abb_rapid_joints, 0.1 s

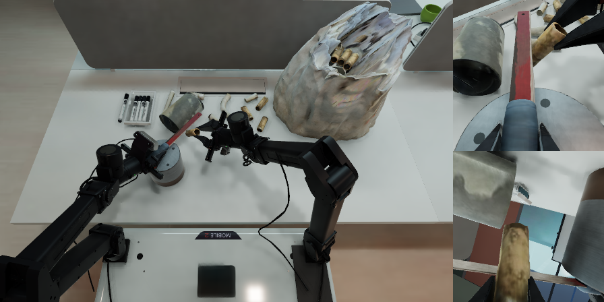R joints 39 103 57 24 -23 152, 353 67 128, 40 84 -37, -91 31 -28, 23. L joints -10 49 20 2 24 16, 280 183 133, 72 -55 -42, -62 -78 -4, 26. Camera -158 -18 879, 51 -1 -86, 0 -100 1
T_ROB_R: MoveAbsJ [39.3,103.4,57.4,23.5,-23.3,151.7], vmax, fine, tool0;
T_ROB_R: g_MoveTo 23.0;
T_ROB_L: MoveAbsJ [-10.0,48.6,20.5,2.5,24.3,15.7], vmax, fine, tool0;
T_ROB_L: g_MoveTo 25.9;

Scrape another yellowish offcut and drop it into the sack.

T_ROB_R: g_MoveTo 0.0;
T_ROB_L: MoveAbsJ [-10.2,48.5,19.7,1.0,25.4,15.3], vmax, fine, tool0;
T_ROB_L: g_MoveTo 0.0;
